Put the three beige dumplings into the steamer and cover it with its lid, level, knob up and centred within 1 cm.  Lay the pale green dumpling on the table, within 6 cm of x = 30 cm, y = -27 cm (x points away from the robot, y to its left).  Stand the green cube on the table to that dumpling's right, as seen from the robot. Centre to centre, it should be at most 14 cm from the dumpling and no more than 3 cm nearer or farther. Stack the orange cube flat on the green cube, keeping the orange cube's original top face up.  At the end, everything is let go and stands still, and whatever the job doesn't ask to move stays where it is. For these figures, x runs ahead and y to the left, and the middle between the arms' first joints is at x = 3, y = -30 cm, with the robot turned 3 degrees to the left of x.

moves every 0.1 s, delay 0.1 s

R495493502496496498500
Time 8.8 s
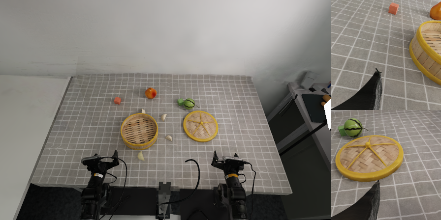C556 R581724337508539592599506489100 L429726337501538592597478508100

R489486504491492496500
R481476511485485492489
R474471517481480489489
R467473525480477488488
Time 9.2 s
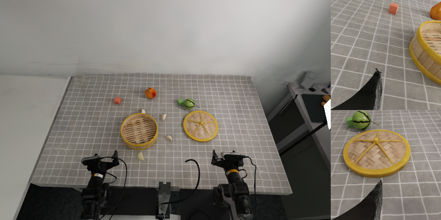C556 R577719339500549587600501500092 L429726337501538592597478508100

R464477530479476487493
R458485534479474486490
R454491537479473486493
R447502538480472487490
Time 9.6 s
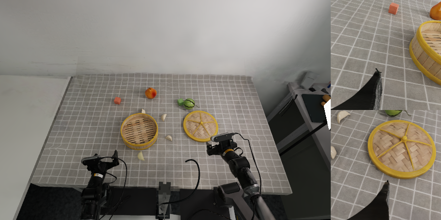C556 R564711350486569571595490529078 L429726337501538592597478508100

R442509538480471487493
R438519535481471487490
R435526531481471487493
R435534524483471489491
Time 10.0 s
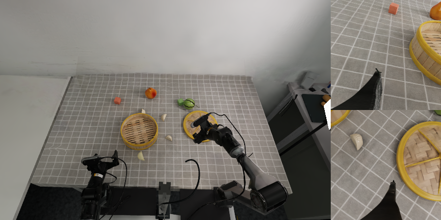C556 R545716364479586546579488560064 L429726337501538592597478508100

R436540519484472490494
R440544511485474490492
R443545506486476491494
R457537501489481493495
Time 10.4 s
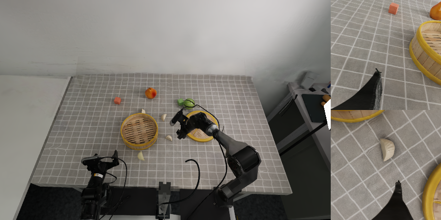C556 R523730371478595522555493583053 L429726337501538592597478508100

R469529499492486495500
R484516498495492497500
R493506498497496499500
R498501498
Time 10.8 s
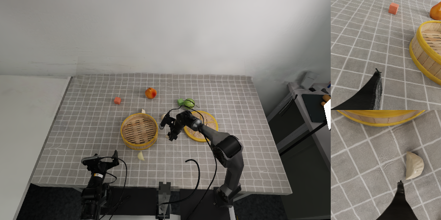C556 R513739371481598511542498591050 L429726337501538592597478508100

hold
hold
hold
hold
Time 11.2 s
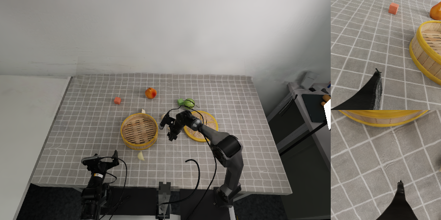C556 R513739370481598510541499591050 L429726337501538592597478508100

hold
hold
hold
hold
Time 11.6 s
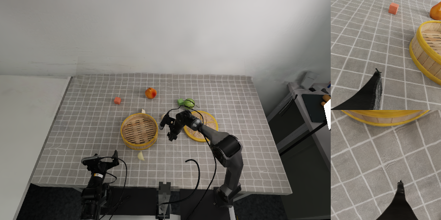C556 R513739370481598509541500591050 L429726337501538592597478508100

R503500513500506500500
R505500526500511500500
R509499546500521500500
R514499560500528500500
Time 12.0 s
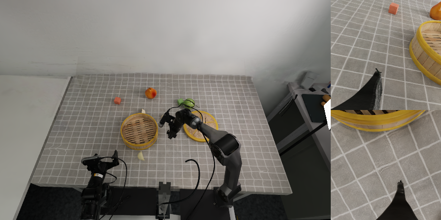C556 R512739375481598510546500589050 L429726337501538592597478508100

R515499555500526499500
R514500544500521499500
R510500524500513499500
R507500511500507499500
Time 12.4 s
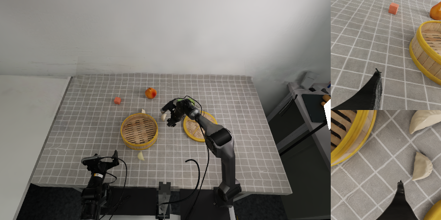C556 R515739392484598514567500574050 L429726337501538592597478508100

R505500504500503499500
R504500503
R504499503
R504499503
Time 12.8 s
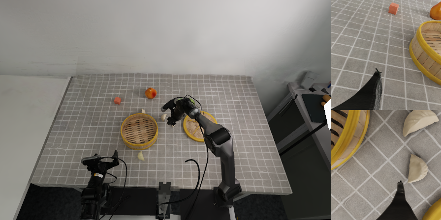C556 R516739393484598514569500572050 L429726337501538592597478508100

R504500502
R503500502
R502500501
hold
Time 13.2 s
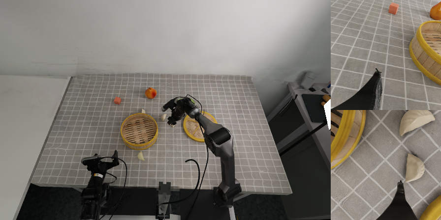C556 R517739394485598515570500571050 L429726337501538592597478508100

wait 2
R499511503500504500500
R499523505500508500500
R497533507500507500500
R495538507501504500500
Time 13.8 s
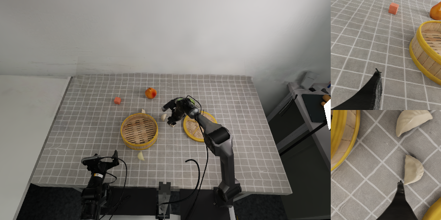C556 R517743395486598515574500568050 L429726337501538592597478508100

R494532505
R494524504
R494515502501499501495
R495509501501499501495
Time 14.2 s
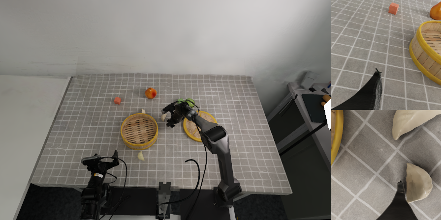C556 R517752397487598516576499565049 L429726337501538592597478508100

R495506499500499501494
R495504498500499501494
R496503498500499501494
R496503498500499501494
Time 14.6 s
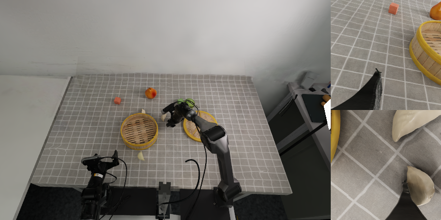C556 R517754397487598516576499565040 L429726337501538592597478508100

R496503498500499501494
R496502498500499500494
R497502499500499500494
R498501499500499500494
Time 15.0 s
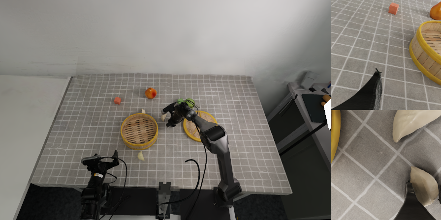C556 R516754397487598516576499565031 L429726337501538592597478508100

R499500500500500500494
R500500500501500500494
R500500500500500500494
R500500500500500500494
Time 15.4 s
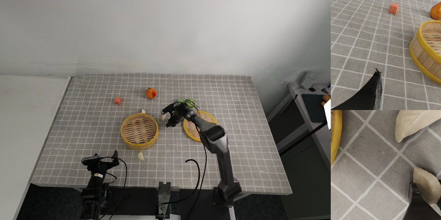C556 R516754397487598516575499566022 L429726337501538592597478508100

R500499500500500500494
R500499500500500500495
R500499500500500500495
R500499500500500500507
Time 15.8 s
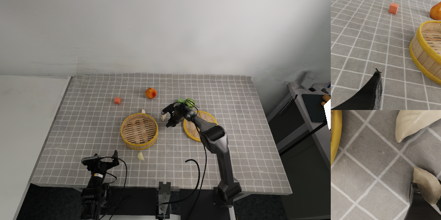C556 R516755397487598516575499566021 L429726337501538592597478508100

hold
hold
hold
R499486499
R497472499
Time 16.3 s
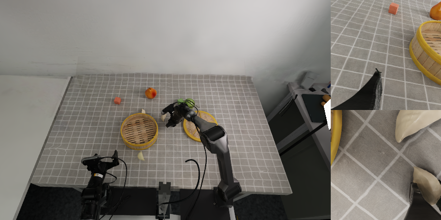C556 R516754397487598516575499566021 L429726337501538592597478508100

R485453491
R472437484
R454443472
R443455463501501501500
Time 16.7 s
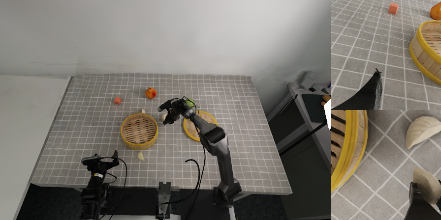C556 R509741394486598516575500566021 L429726337501538592597478508100

R436471457502501503500
R434480456503502504500
R436496459503502503500
R439510462501502502500
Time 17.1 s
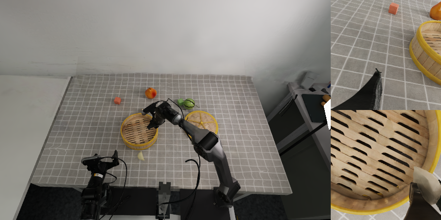C556 R486731380483597518574501567021 L429726337501538592597478508100

R459528475498502498500
R478537486496502494500
R494532498497502495500
R502524503499502497500
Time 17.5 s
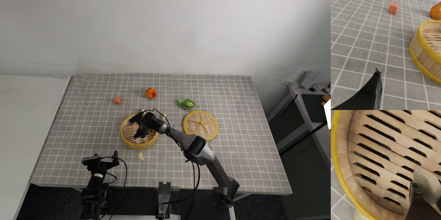C556 R472740370484597516574501567021 L429726337501538592597478508100

R502515504
R501511504
R501509504
R502508504
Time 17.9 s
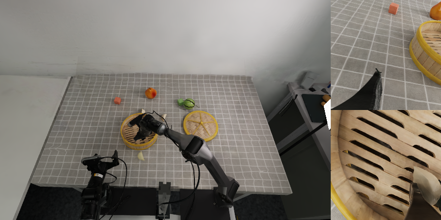C556 R472745370486598515574501567021 L429726337501538592597478508100

R502505504501502499522
R502504504501502499522
R502503504501501499511
R501501503
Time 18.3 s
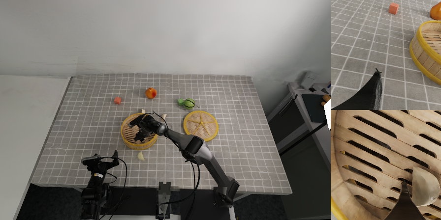C556 R472747370486598515575500566042 L429726337501538592597478508100

R501501503
R501501503
R501500503
R500500502
hold
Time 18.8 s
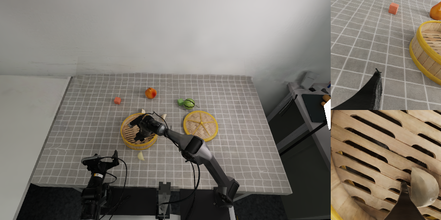C556 R472747371487598515575499566042 L429726337501538592597478508100

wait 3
R502488499
R504477497
R514458493501502502500
R524442489502503504500
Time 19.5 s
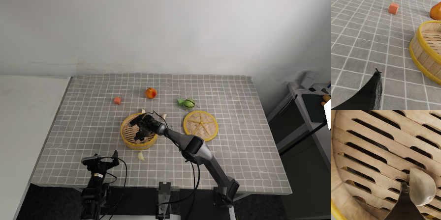C556 R473744371486598516575499566042 L429726337501538592597478508100

R542444487501506503500
R558454487499509500500
R572475489495513497500
R578490490493515495500
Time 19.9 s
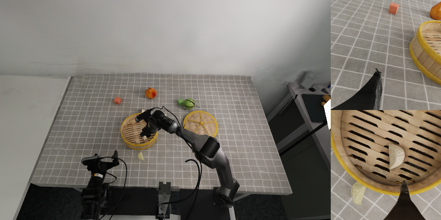C556 R485726368484597519579501561042 L429726337501538592597478508100

R581499490492516494500
R580503489493516495500
R579503488494516497500
R578502488495516498500
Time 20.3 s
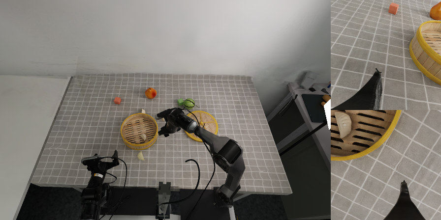C556 R512724365493599515589499545042 L429726337501538592597478508100

R572502490496515499500
R568502492497514500500
R552502493498510500500
R539502493499507500500
